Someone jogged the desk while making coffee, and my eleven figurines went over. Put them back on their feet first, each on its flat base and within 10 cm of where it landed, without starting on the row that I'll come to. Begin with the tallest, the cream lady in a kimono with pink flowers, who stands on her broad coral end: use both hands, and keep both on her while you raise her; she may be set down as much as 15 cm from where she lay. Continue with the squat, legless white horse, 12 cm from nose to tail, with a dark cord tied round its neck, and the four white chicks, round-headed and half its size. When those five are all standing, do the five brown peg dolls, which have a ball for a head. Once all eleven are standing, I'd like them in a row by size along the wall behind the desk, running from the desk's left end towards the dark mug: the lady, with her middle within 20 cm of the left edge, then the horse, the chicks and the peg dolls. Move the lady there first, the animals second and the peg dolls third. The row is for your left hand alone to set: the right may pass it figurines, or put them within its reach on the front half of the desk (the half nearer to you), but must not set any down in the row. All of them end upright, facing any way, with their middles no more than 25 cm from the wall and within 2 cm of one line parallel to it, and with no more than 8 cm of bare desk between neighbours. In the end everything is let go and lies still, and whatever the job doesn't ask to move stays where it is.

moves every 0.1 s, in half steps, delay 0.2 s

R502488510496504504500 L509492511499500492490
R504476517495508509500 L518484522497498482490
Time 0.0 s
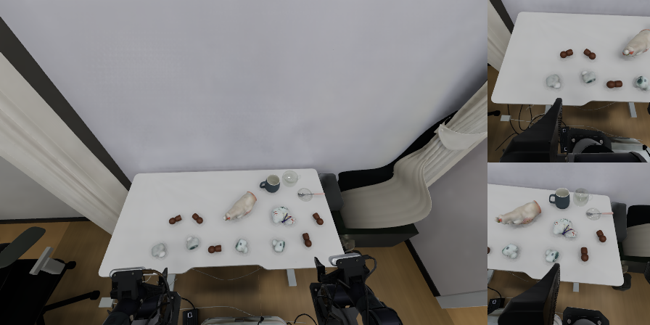C551 R578680292493565576599495513100 L427682280495570571600499508100

R502460534491516516500 L531474541495496469495
R503446551490520518500 L543462554496494459500
R499440568491522519500 L551458563496492454500
R493440577491522519500 L554460566496492451500
R495456560495518514500 L540470549498494463500
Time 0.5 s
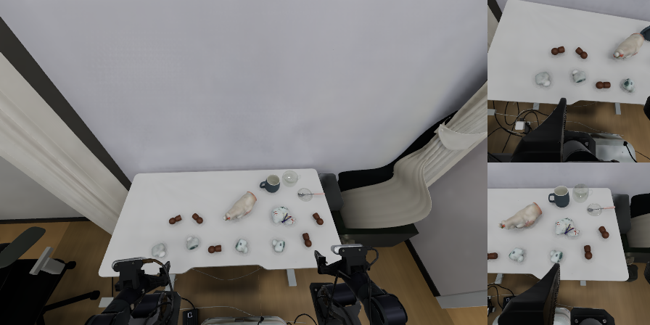C551 R578673299492572570600507503100 L433679287508574566597479512091

R491464564494516513500 L537472549496492465500
R486466573494516513500 L539472553492490464500
R487470566495514512500 L535476547494490468500
R482474569496516510500 L537476552494488465500
R478476576496516510500 L540478554492486464500
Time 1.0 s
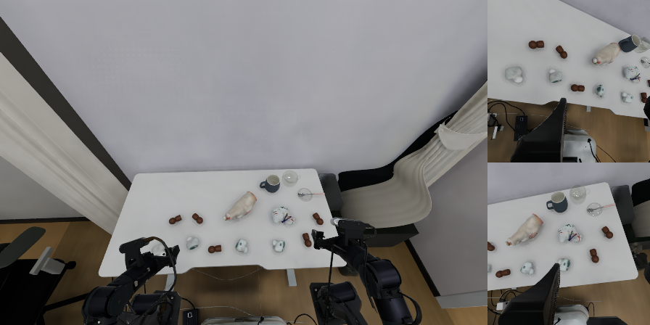C551 R575668311492576565598517492100 L441675296521575562589459519091

R480480568498516509500 L534480549492488469500
R476482572499516510500 L536482553491486468500
R471484575498514511500 L539484556489484467500
R474486565499512510500 L534484549491486471500
R470492567499512507500 L534484552491484468500
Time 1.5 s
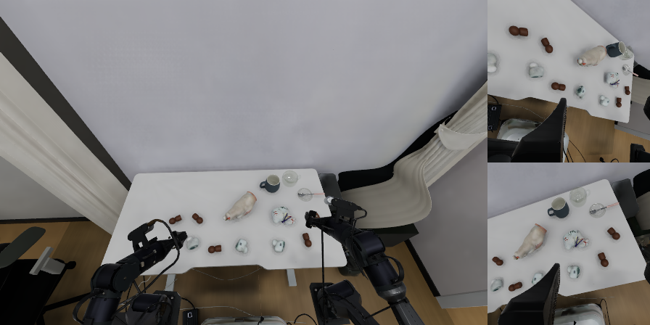C551 R571666323494579562596522481100 L447674304530576558579446530091

R463500572498512509500 L537486554489484467500
R470500564499512507500 L533486548491486471500
R464504567499512507500 L532490552490482469500
R459510571498512506500 L536494556487480470500
R464508562499510504500 L531496549488484474500
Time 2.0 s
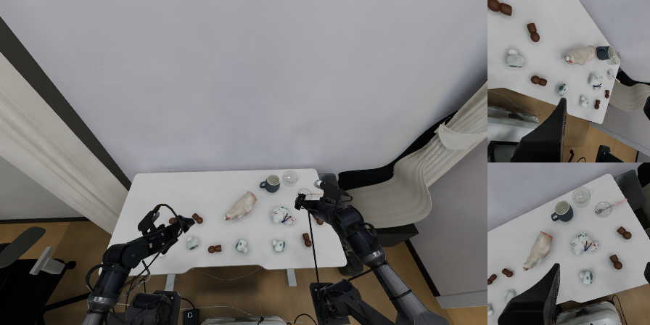C551 R564668334494581558593526472100 L453673312538574555564436542091

R461514562499510507500 L532500552487480472500
R457518564499510507500 L533504556485480471500
R461516556500508506500 L530502551487482475500
R458520556499508504500 L532506552486480474500
R453526560499508504500 L535512555483478474500
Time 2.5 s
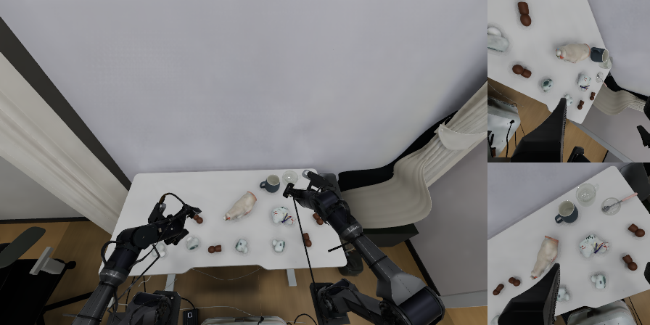C551 R555673346495584554589529464100 L460675323544574550545433559091

R459522552499508504500 L530508548486480477500
R456528549500508506500 L530512551483478477500
R452532551500508506500 L532518555482476476500
R457526545500506506500 L527516548486478480500
R455532545499508504500 L529522549485476478500
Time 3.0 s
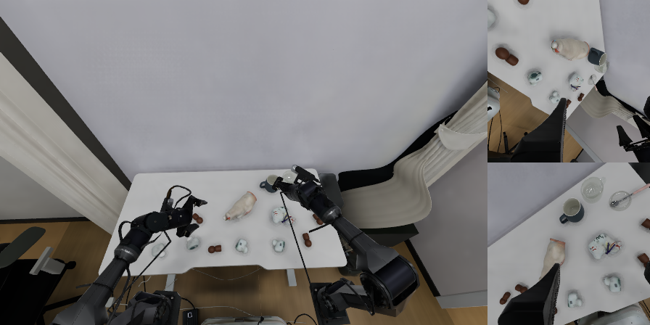C551 R547680355496586552585530457100 L465680331548574547527437572091

R450538547499508504500 L532526552482474478500
R459534541502506504500 L527522545485478481500
R456540538502506504500 L527528545483474480500
R451544540500508506500 L530534548480472480500
R455536535500506503500 L525530541483476483500
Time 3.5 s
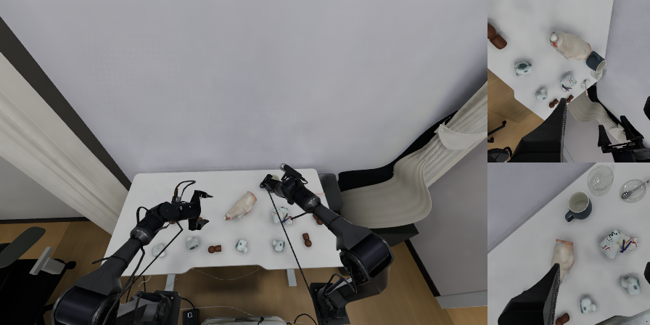C551 R539688361496587549582531453100 L470686338549575545511444582091

R454542534499506504500 L525536541482474484500
R452548533499506504500 L525542544481472483500
R458540530502504504500 L524536540484474485500
R455546527500506503500 L524542540482472484500
R452552527500506503500 L524550540481470486500
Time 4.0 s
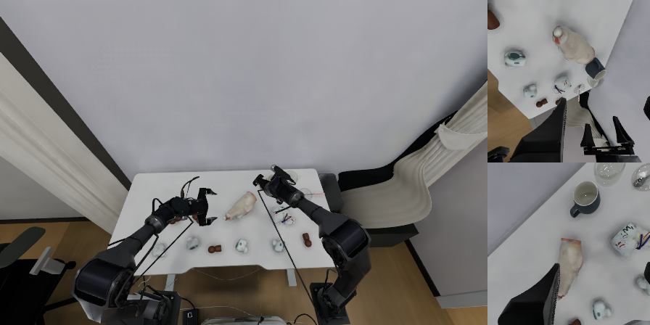C551 R530699367496588547579531447100 L475696346549576542490457590091

R458544524500506503500 L521542534484474488500
R457550521499506504500 L522550533482472487500
R455554521500506506500 L522558533479470487500
R460546518 L519550530484472488500
R458552514500504503500 L519556527482470490500
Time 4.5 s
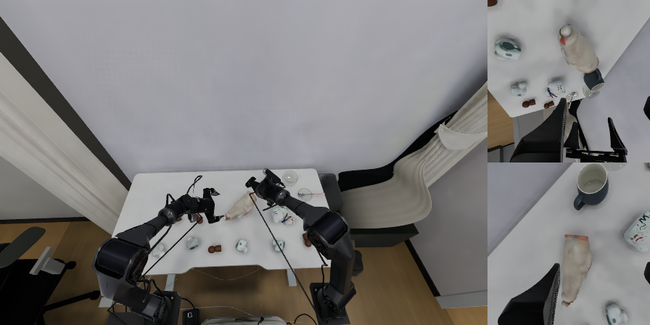C551 R522709369497589545576531443100 L479706351547579540473469591091

R456558514499504504500 L519564527481468491500
R461548514 L514554523484472491500
R461554511500504503500 L514562520483470493500
R459560510500506503500 L514568520483468493500
R464552508 L512562516484470494500
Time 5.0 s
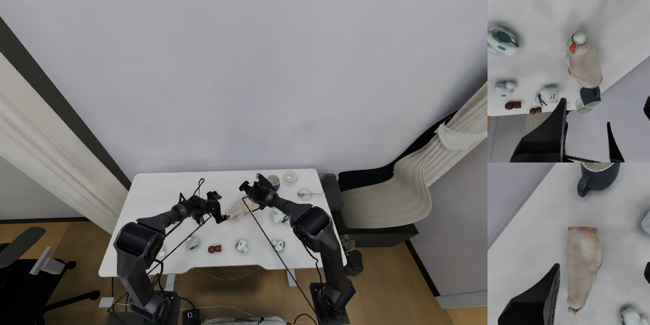C551 R514722370497591542573531439100 L482720355543582538454484587091

R466552505500504503500 L511562512483470495500
R469546505500502503500 L509558511486472495500
R471542506500502503500 L506556511487474497500
R475536504 L505546510489478498500
R479530503500502503500 L505538507491482498500
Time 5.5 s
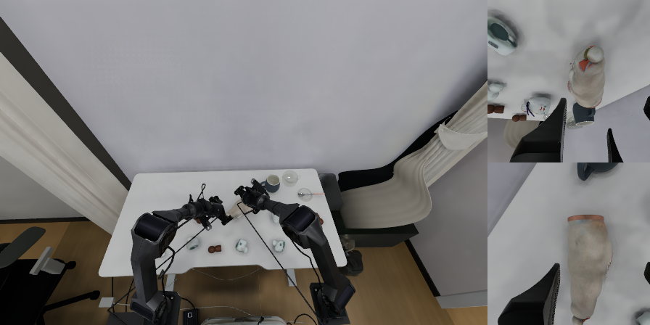C551 R509733370497591541570531436100 L483732356538585535440494580091

R483524504 L503530505493484499500
R485518505 L502526504496488499500
R486514504 L502522504496488499500
R486512504 L503520505496490499500
R488512505501500501500 L504518504497490500500
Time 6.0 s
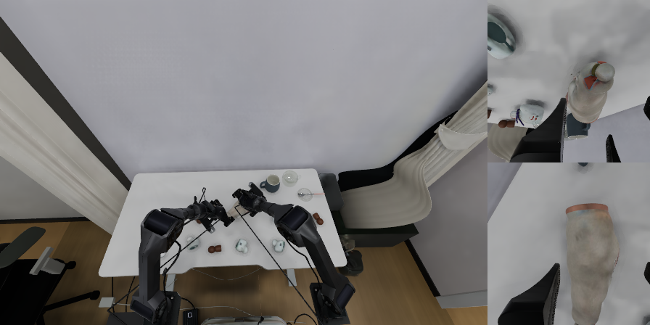C551 R507738369497592540569531434100 L483738356535587534433498574091

R488512505 L504518504497490500500
R490510505 L503516503497492500500
R492506503 L502510504
R493502505 L502504504
R493500505 L502502504
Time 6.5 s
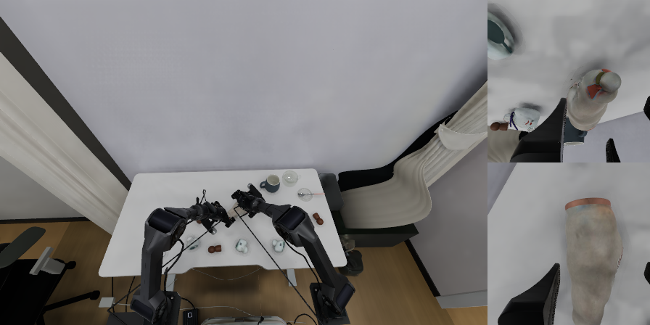C551 R506741369497592539568530434100 L483742356533588533429500571091

R493500505 L502500504
R496500504 L502500504
hold
hold
hold
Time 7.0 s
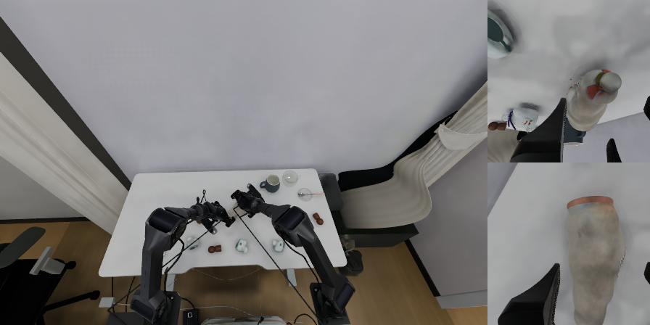C551 R505741370497591540569531434100 L484742357533588534429500570091

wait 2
R500518506500502500500 L503508503501502499500
R501536511501504499500 L507514507
R503554518500506497500 L512526511501506499500
R503560521501506496500 L515532513503504497500
R504544517 L513526512
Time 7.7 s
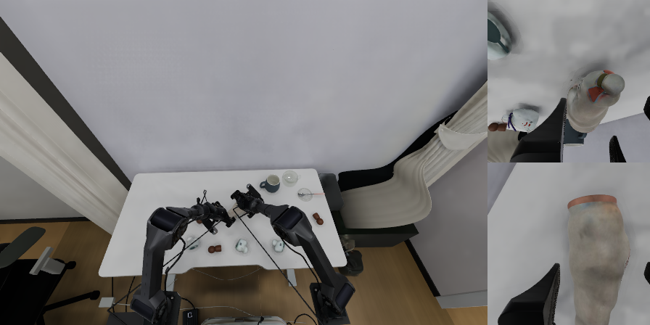C551 R504747371498591541568531433100 L485745358534588534430500571091

R502534515 L513526512
R502528515 L513524512
R501526517 L513526512
R505520512 L509518508
R508516512 L507514507
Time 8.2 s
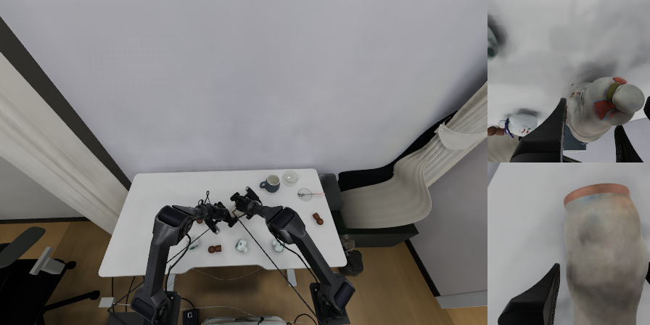C551 R503754373499591541568531433100 L487750360535587534430500572091

R509514514 L507512507
R508514515 L507514507
R509514514 L507514507
R508514512 L507514507
R508514512 L506512508
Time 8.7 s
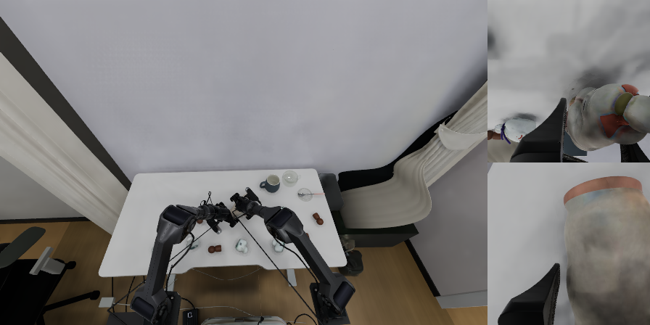C551 R503757375499591541568531433100 L488754361535587534430500572091

R509508511500500500495 L504508504500502500495
R509504508500500500495 L503504503500502500495
R509500505500500500490 L501500501500502500490
R507500504499500499490 L501498499500500497490
R506500505500500500490 L501498499500500497490
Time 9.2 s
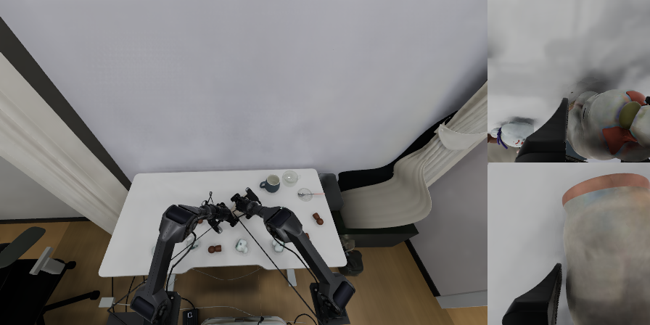C551 R504759376499591541567531433093 L489755363535587534431499572083

R506498505500500500495 L501500499499500499490
R507498504500500500495 L500500497499500499490
R506498505500500500495 L500500497499500499490
R504500504500500500505 L501500499500502500490
R506500502 L501500499499500499490
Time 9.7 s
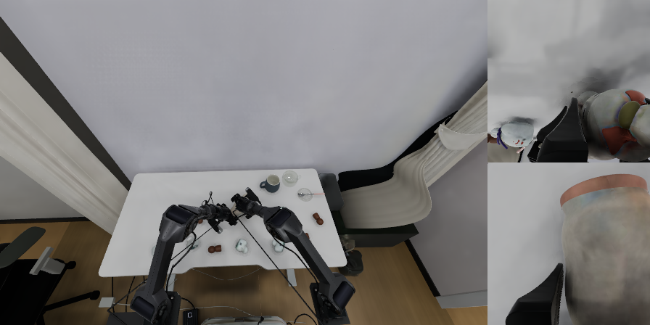C551 R504759376499591541568531433093 L489755363535587534431499572062

R506500502 L499500499500500500490
R506500502 L500500500500500500495
R506500502 L500500500500500500495
R504500501 L499500499500500500495
R504500501 L499500499500500500505
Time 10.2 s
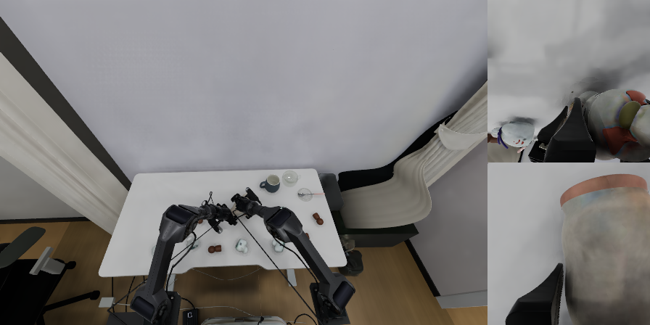C551 R504759376499591541568531433093 L489755363535587534431499572061

R504500501
R504500501
R504500501
hold
hold
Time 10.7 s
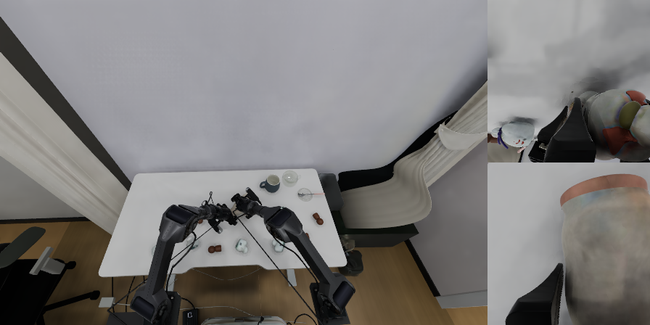C551 R504759376498591541567531433093 L489755363535587535431499572061

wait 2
R501490501500502497490 L501492499
R501482501 L500484497
R497468503496502504490 L497464500500500497500
R493454505492504509490 L493448502504502496500
R489448504485506516490 L493434505508506491500
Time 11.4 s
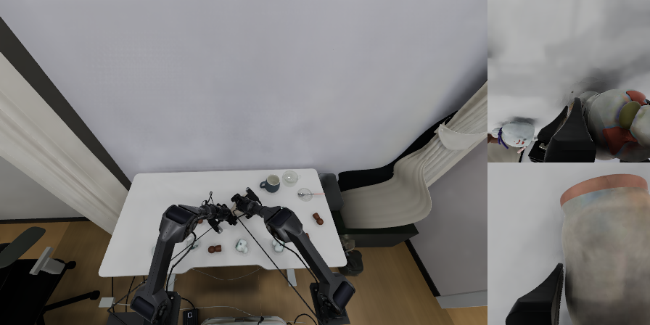C551 R503759375498592540567531433093 L489755362534588534431499572061

R488448505482508524490 L492428509512512489500
R485452508479510527490 L492428512513514488500
R482454508479508527490 L491430513515514489500
R481456507480506528490 L492430515515516489500
R481458507480508528490 L497428516518518489500
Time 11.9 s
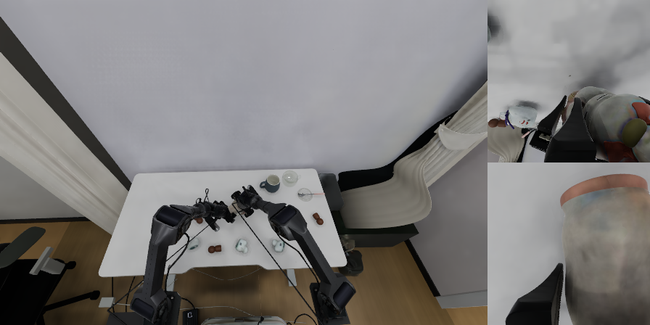C551 R500752374485595526559530425093 L486744363541584536432502573060

R482464505478512531490 L501424517519518487500
R485470502476514530490 L505420518520520486500
R484476500475516531490 L510416522522520485500
R484480500472518531490 L514412523522520482500
R477480499475514531490 L514414523520518483500
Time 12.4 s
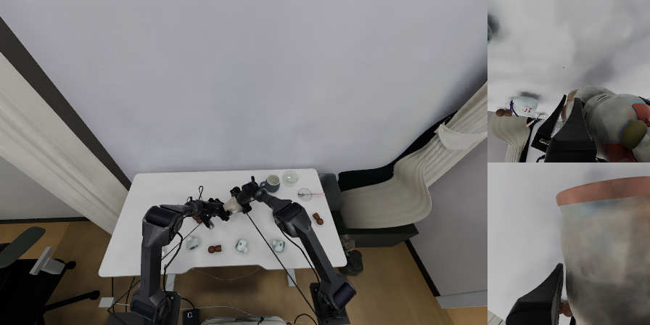C551 R497746373470594514551529419092 L482738364547580537436502577060

R473480497478512531490 L514418523519518482500
R467482495479510532490 L514422523519516482500
R463484494481508534490 L515424522519518482500
R461482495482508535490 L517424523522518482500
R459480495482506535490 L518422524522518482500
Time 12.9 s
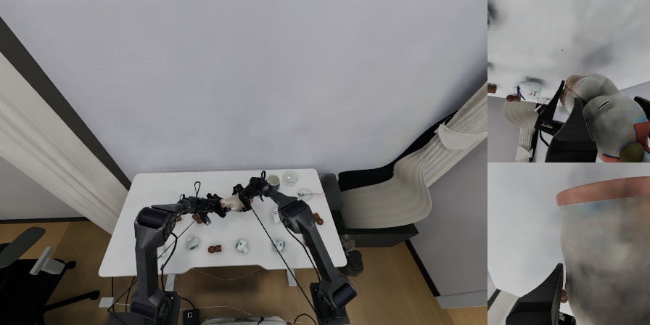C551 R495743372453588502537522410092 L481731366556574538441503581060

R456478496484506536490 L521424524523518480500
R456478493484506536490 L523426526521518479500
R453478490484504536490 L524428524521520479500
R451478489482504538490 L527432524520520478500
R451480489485504538490 L528438520516520482500
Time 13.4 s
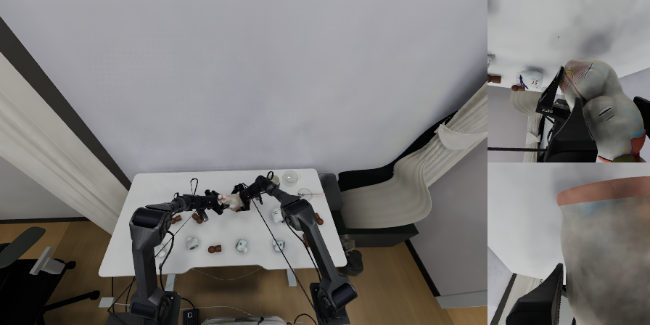C551 R491742372434575496524516404092 L480725369564566539447501585059

R450482487485504538490 L531444517512520487500
R448482486487502536490 L529448515506518500500
R448484481487502536490 L530454511498518509500
R446484479487500536490 L530460508494518516500
R448484481488500538490 L529464507494518519500
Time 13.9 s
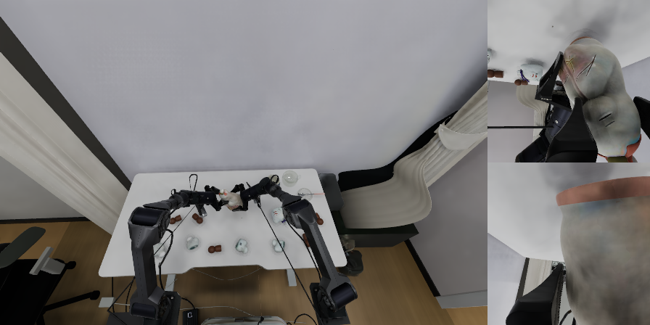C551 R487742373421561494515510402092 L480722372565566536451500587059

R446486479488500538490 L530470505493516520500
R446486479491500537490 L530472505491516522500
R446486479491500537490 L530476505493514520500
R446486479492498536490 L530478505493514520500
R446488479494498534490 L529484504493512517500
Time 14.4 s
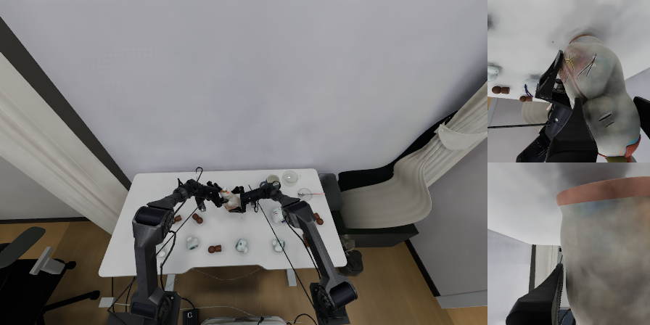C551 R483744372409542495506502400092 L480724373553581525458499591059

R449488479495496530490 L529486504495512514500
R456488480499496523490 L528486501498510509500
R459494480500494516490 L527492497497508503500
R460500478499494513490 L527498494499508501500
R462504477501494511490 L527504494497508500500
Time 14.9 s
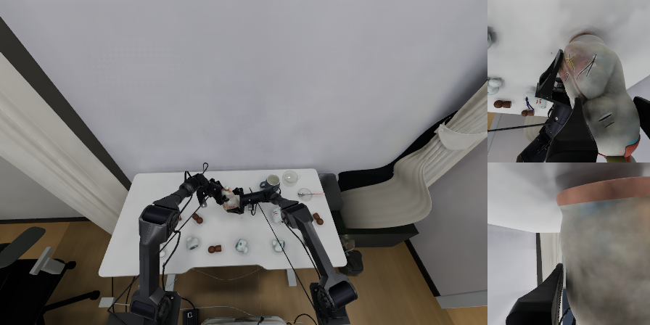C551 R481744373405531497503500400092 L481724375546586522461498592059

R463506475501494508490 L526506491497508500500
R463510475501494508490 L526510491499506499500
R462516474502494507490 L524514491499506499500
R463514473502494504490 L522514490497506500500
R463514473502494504490 L523514489497506500500
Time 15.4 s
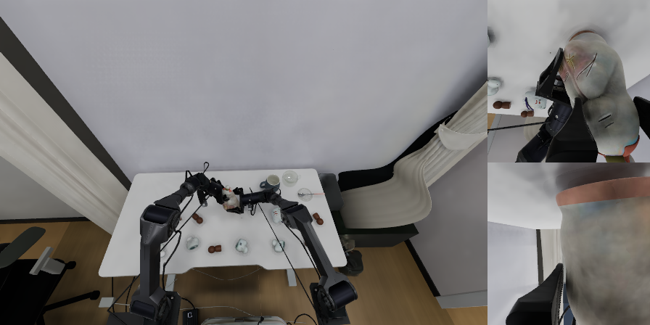C551 R481744374404527497503499400092 L481724376546586522461498592059

R463514473501494501490 L523514489497506500500
R463514473501494501490 L522514490497506500500
R463514473501494501490 L521514489497506500500
R463514473501494501490 L521514489497506500500
R463514473501494501490 L521512489497506500500
R463514473501494501490 L519512490497506500500
R461514471501494501490 L516512490497506500500
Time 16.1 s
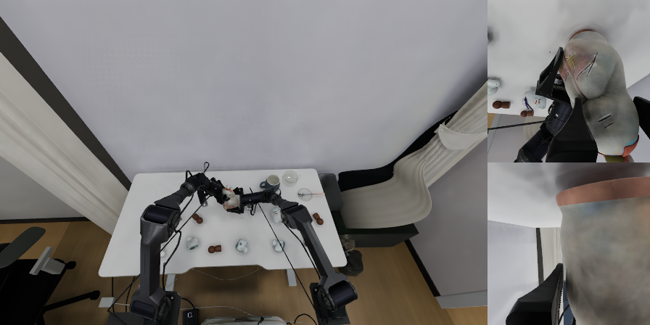C551 R481744374403526496503499400092 L482724376546586522461497592059

R461514471503494500490 L516512490497506500500
R463514473503494500490 L515512489
R463514473503494500490 L515510489
R463512473503494500490 L515510489
R463512473503494500490 L515512489
R463514473503494500490 L515512489
R463514473503494500490 L515512489
R461512471503494500490 L513510488
R461512471503494500490 L513512488
R500500500500500500490 L500500500500500500500
hold
R496502499
R491502495
R495504493499498499505 L511500499
R498508490 L524500500499502499500
R504510490 L533502502
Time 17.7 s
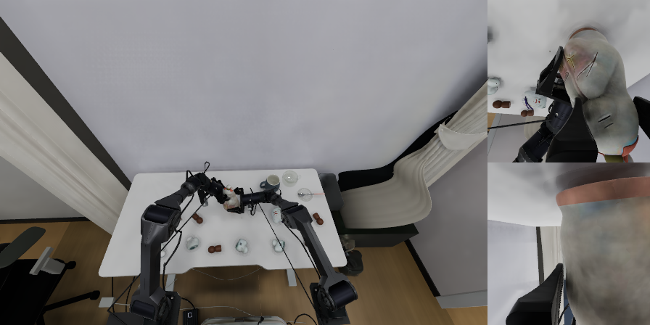C551 R482744374403525496503499400092 L483724376546586522461497592059

R505512491 L534502501
R499510492 L523502499
R498508490 L517502499
R498508490 L515504498
R496508489 L515504498
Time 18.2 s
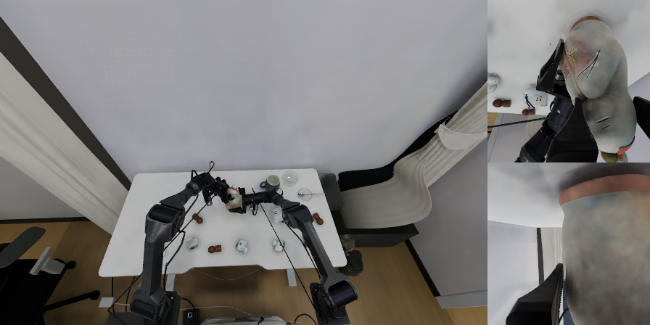C551 R484745374403525497503500400092 L488724377547586522463497593059

R496508489 L515504498
R496508489 L515504498
R495508490 L513504498496496499500
R494506489 L511504496496496499500
R492506488 L507504495496496499500
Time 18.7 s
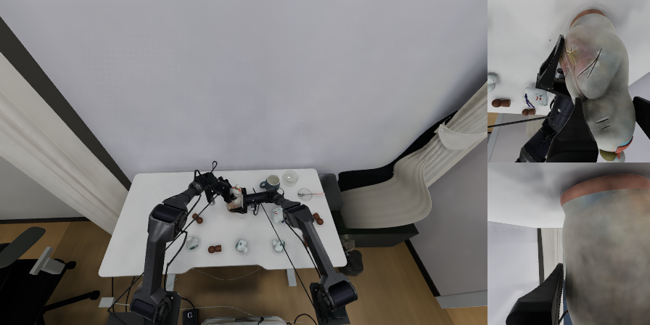C551 R485746375403525497503500400092 L491724378547586522464496593059

R489508488 L504504496494496500500
R489506488 L504504496494496500500
R489506488 L502504494496496499500
R492506491 L501504496494496498500
R494506492 L501504496496496499500
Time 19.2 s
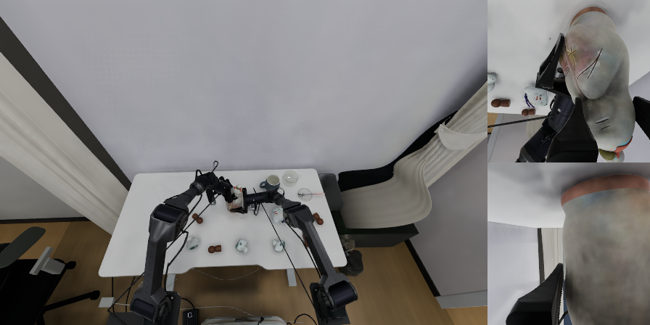C551 R486746375403525497503500400092 L492724378546586522464496593059

R494506492 L501504496496496499500
R495506493 L501504496496496499500
R495504493 L501504496
R495504493 L501502496
R495504493 L501502496
R497504495 L501502496
R497504495 L500502497
R497504495 L500502497
R496504496 L500502497
R496504496 L500502497
R497504495
R497504495 L500502497
R496502496 L500502497
R497504497 L500502497
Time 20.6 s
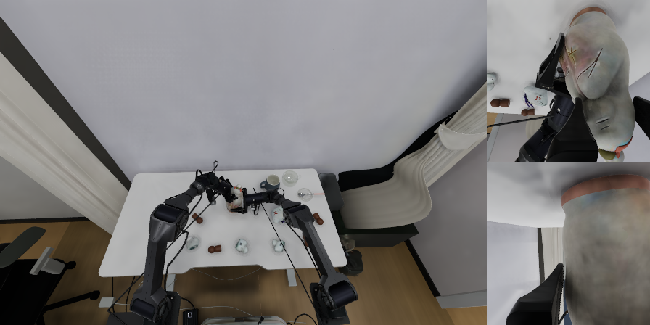C551 R486746375403525497503499400092 L492724378546586522463496593059

R497502497
R497502497 L500502497
R497502497
R497502497
R497502497 L500502497
R497502497 L500502497
R497502497 L501502496
L501502496
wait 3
R499502499499498499514 L500502497499500499533
R499502499499498499509 L500502497499500499533
R501498499500498500506 L497498500501506501520
R506482508 L488490513510508504500
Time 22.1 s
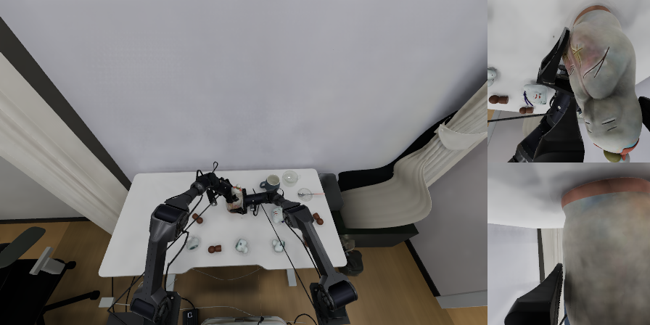C551 R484749373404527495504496400099 L494727375547586518459503591089

R508478512 L485486516511506502500
R508478512 L485486516510506504500
R506480511 L488486516509502502500
R522472509503502500500 L481468513507500501500
R534464506 L475452507
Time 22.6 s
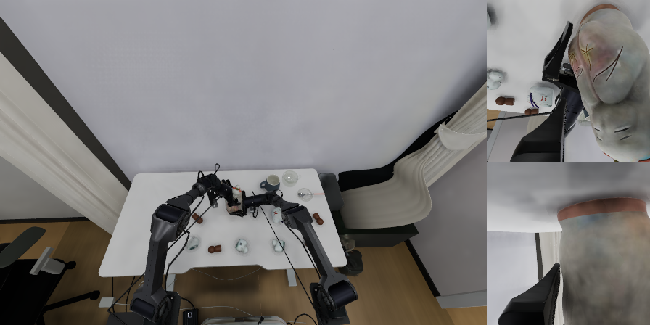C551 R484749372404527495504497400099 L494727375547587517463502593090

R551458505503504497500 L469434502
R561462509503504497500 L469430499
R560470510504506496500 L470436498
R552476511503506497500 L474448499
R543482509504506498500 L479458500
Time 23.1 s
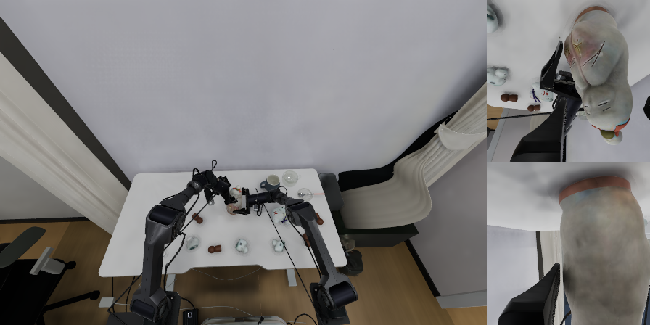C551 R492743372404529496503496400099 L490717374547586518465500594090

R536484508504504498500 L482464500
R532486507 L483468501
R529488507 L485472502
R526488507503504500500 L486474504
R526490507 L486474504
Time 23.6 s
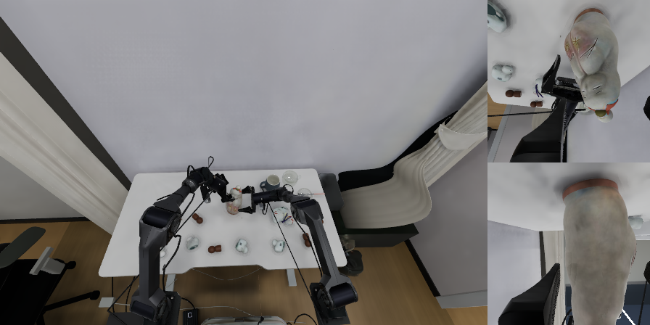C551 R497740373405531498502498400099 L487711373547586518465500594090

R526490507504504498500 L486474504
R523490507 L488476505
R517494507 L489482506503494500500
R515496508 L491486508503494500500
R510498506 L492488509
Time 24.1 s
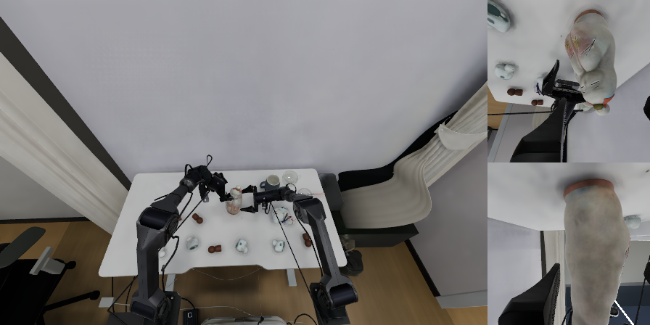C551 R500738373405532498501498400099 L486709372547586518465500594090

R510498506 L493488507
R510498506 L493488507
R510498506 L493490507
R506498505 L496494504
R503500503 L499498504
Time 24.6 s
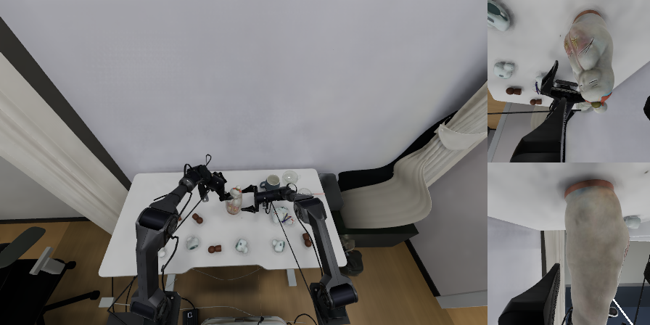C551 R501738373405532499501499400099 L485707373547586519463500593090

hold
hold
hold
hold
R504486504499502499483 L485508492503506505500
R507474504498504496483 L472514483506512511500
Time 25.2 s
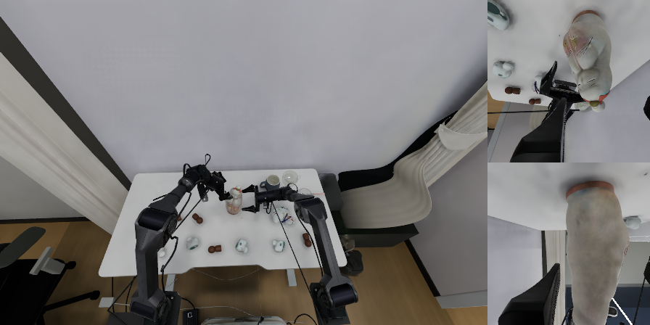C551 R501738373405532499501499400099 L485707373547586519463500593090

R521472503494508489490 L450524472511522518500
R534478501490510481500 L434530469514530523500
R530492500490508484500 L449522479511524518500
R537504498489510479500 L448524478513526519500
R542512495487512478500 L442526472513528519500
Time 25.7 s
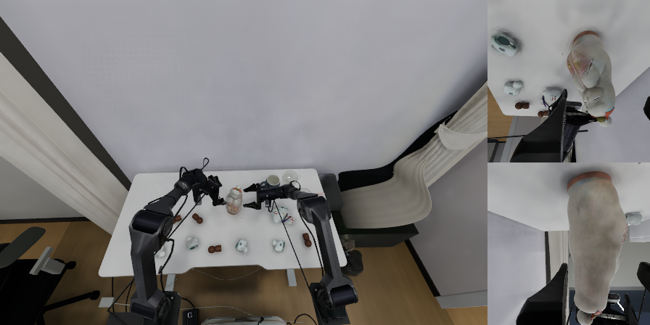C551 R505732374408538503496497400082 L475712366540590516477493597090

R537514495489510479500 L452522476511524518500
R542516495490512478500 L446524474510526519500
R549518493489514477500 L440526471511530521500
R542516492489512479500 L450522475511528518500
R546518493490512478500 L445526475510530519500
